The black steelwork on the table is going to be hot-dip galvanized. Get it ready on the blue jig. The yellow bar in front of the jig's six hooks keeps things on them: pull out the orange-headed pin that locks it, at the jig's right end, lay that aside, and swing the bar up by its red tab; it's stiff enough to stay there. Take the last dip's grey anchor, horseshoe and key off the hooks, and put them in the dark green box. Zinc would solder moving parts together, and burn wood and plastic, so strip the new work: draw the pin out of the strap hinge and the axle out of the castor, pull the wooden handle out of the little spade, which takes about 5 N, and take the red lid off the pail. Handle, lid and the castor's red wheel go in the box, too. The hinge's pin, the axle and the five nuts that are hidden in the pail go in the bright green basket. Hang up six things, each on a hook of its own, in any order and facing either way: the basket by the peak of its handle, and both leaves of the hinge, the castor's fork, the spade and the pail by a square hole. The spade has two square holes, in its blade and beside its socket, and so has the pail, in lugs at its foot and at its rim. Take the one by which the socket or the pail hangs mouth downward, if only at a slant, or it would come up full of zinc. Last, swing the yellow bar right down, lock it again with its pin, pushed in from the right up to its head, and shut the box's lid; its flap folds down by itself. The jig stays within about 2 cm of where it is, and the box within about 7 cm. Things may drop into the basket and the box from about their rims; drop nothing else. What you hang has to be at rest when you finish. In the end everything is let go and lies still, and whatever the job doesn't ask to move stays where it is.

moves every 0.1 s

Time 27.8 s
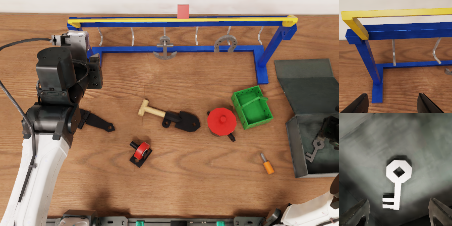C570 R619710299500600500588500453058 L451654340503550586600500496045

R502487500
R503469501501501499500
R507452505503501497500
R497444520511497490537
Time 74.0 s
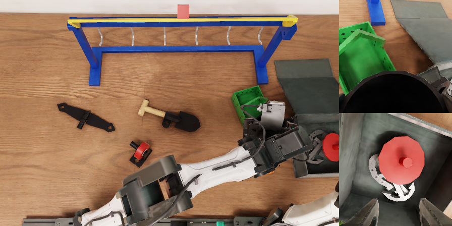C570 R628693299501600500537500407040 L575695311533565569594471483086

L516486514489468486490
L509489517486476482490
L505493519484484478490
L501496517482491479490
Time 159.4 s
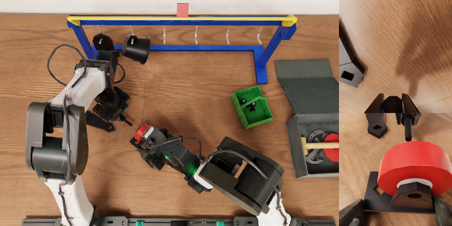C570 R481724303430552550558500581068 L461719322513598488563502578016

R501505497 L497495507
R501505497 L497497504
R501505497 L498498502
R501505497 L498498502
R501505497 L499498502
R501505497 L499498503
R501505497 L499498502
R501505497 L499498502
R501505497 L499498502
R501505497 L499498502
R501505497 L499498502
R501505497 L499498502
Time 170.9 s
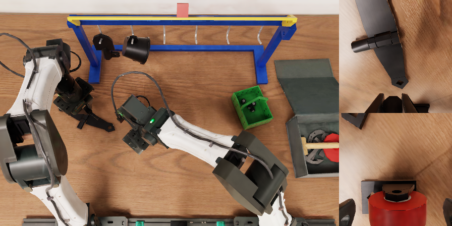C570 R479716309473594522563500578085 L438705323513599489562500579015

R500505499499499499460
R500505499499499499460
R500505499499499499460
R500505499499499499460
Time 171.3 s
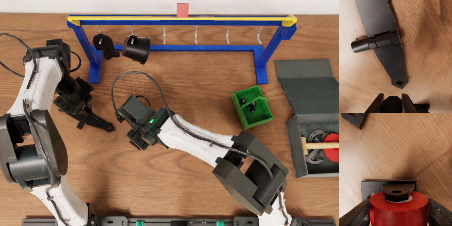C570 R478716309473594522563500578053 L438705323513599489562500579015

R500505499499499499460
R500505499499499499460
R501505498
R501505498
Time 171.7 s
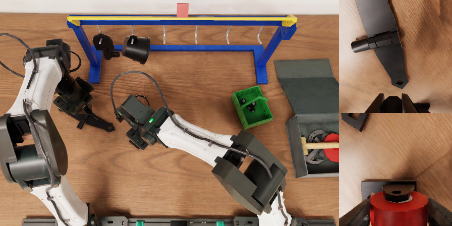C570 R478716309473594522563500578053 L438705323513599489562500579015

R502505498
R502505498
R502505498
R502505498
R500499499
R498493501
R496480503
R494468504
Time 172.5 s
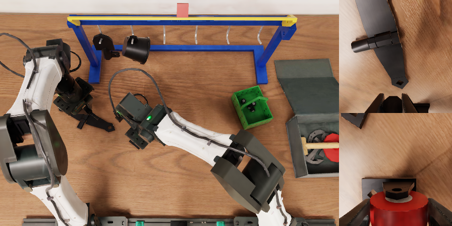C570 R478714309476595519563500578053 L438705323513599489562500579015

R493456505
R495451504502500503490
R503450503503501503490
R509449502504502504490
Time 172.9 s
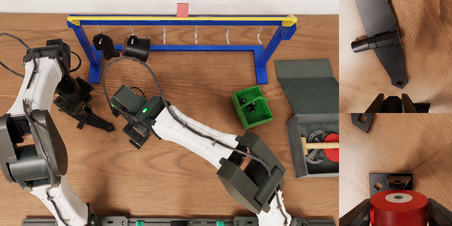C570 R479706309479596517563500578053 L438705323513599489562500579015

R529455501505505503490
R547462502507508502490
R568474502506512499490 L507499498501503501490
R579483505505515496490 L514497496502507501490
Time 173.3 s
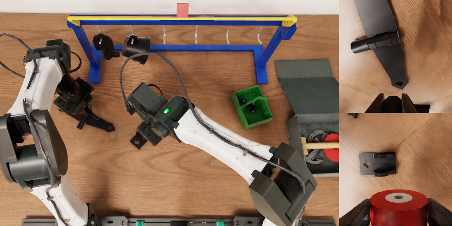C570 R492698308480596521568498573053 L439706322513598489562500578015

R581487505504516494490 L532491491505514503490
R580487505504516494490 L546483489509521505490
R581488502504515494490 L561477488512528506490
R582489501503514493490 L566477488514532506490
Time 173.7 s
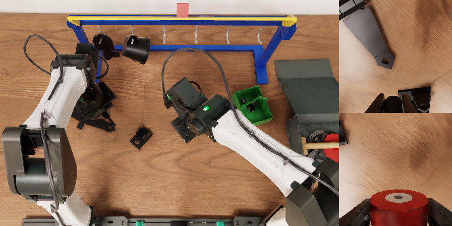C570 R517696310490596525580492560053 L456702319508600495579497562015

R582490499502513492490 L568480488514533507490
R581491499502513492490 L567482488514533508490
R580491498501512492490 L567483491514533508490
R580492497500512492490 L567484493515533508490
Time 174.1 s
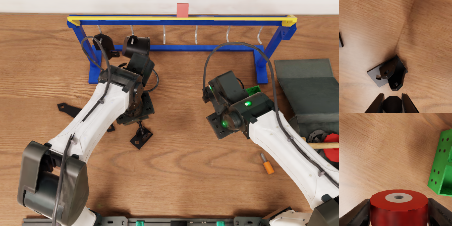C570 R543694311502597525588486546053 L481698314502600507596496527015

R579492496500511493490 L567484497516532507490
R579494494499511493490 L569482502518532506490
R578494493498510493490 L571481508519532506490
R577494492497509493490 L573484510518532506490
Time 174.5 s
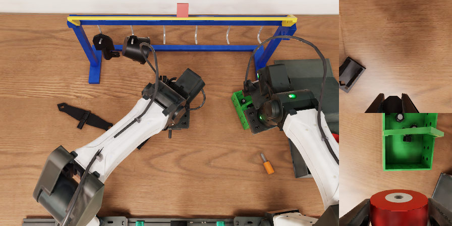C570 R569692311511597522594482530053 L505695312503597523600499491015

R576494492496509493490 L573489512518532507490
R575492493496509493490 L574489513518532507490
R575490497496508493490 L574489515519532506490
R575490499496508494490 L575490516520532506490
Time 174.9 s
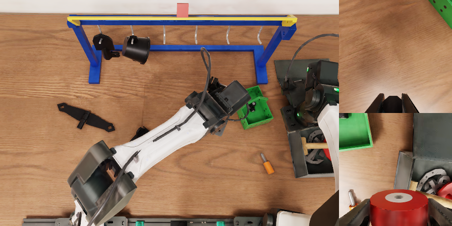C570 R594691310519597514596479517053 L530694314510592537591506459015

R575490499495509495490 L575491518520532506490
R574490498495509495490 L575493518520532506490
R569491498495508495490 L574494520520531505490
R564491497495508496490 L573495520519530505490
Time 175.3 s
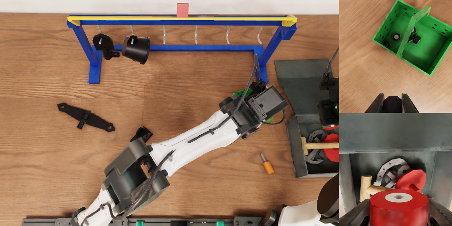C570 R615690310523597507597477507053 L552693318521586547576516437015

R549499497496505497490 L566496519518527505490
R537506497498504497490 L560497518517525504490
R519518497499501498490 L541506513513519504490
R510524499 L527515509509513503490
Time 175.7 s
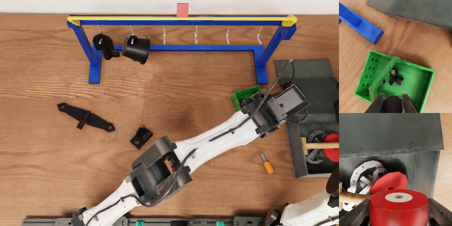C570 R629694312525597504597475502053 L572696324532578554558529424015

R502530495 L514523505506508503490
R498537489496500500490 L509528503504505502490
R498531489496500501490 L503529499501503504490
R498523489496500500490 L499531498500502505490
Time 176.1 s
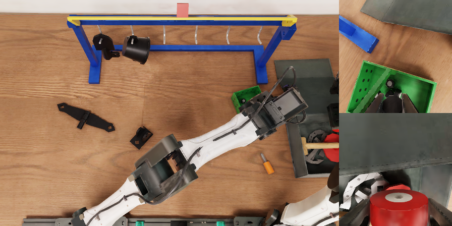C570 R629703312525597504597475502053 L575700326536575555555531423015

R498512491 L500523498500502504490
R498506491 L500516498500501503490
R499504491 L500511498500501503490
R499504491 L500510499500501503490
R498504492 L501510499500501503490
R498504492 L501510499500501503490
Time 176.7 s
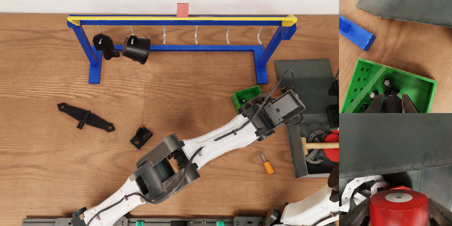C570 R629705312526597503597474503053 L575704326535576555554531422015

R499504492 L501510499
R499504491 L501508499
R499504491 L501507499
R499504492 L501507499
R498504492 L501507499
R498503492 L501507499
R499504492 L501507499
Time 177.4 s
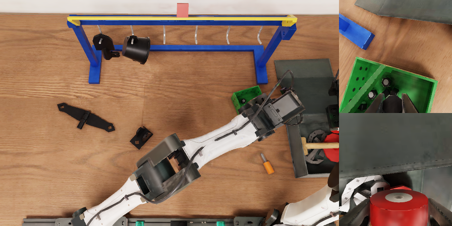C570 R629705312526597503597474503053 L575705325534576555554532422015

R499504491 L501506499
R499503492 L501503499
R499503492 L502499499
R499503492 L502496500
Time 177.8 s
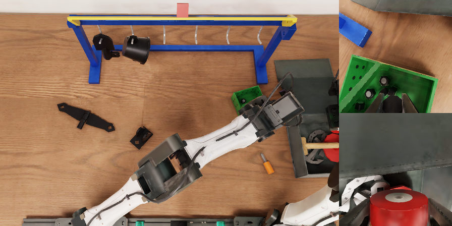C570 R629705312526597503597474503053 L574707325533577554553533422015

R499503492 L502496500
R499503492 L502496501
R499503493 L502496501
R499500496 L502496501
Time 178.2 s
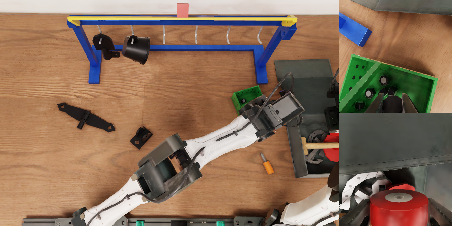C570 R629706310525597501597475503053 L574707325533577554553533422015

R500498498 L502496501
R500497500 L502496501
R500497500 L502496501
R500497500 L502496501
R500498499 L502496501
R500498499 L502496500
R500497500 L502497500
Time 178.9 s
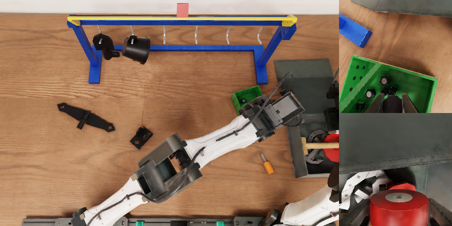C570 R629707310525597500597475503053 L575707325533577554553533422015

R500497500 L501498500
R500497500 L501498500
R500497500501500500525 L501498500501500499514
R500497500501500500525 L501498500501500499512
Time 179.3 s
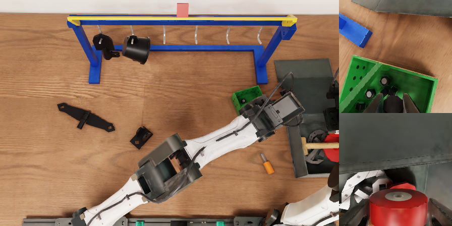C570 R629707310525597500597475503066 L575706325533577555553533422022

R500496501501500500521 L501498500501500499509
R500497501
R500497501
R500496501
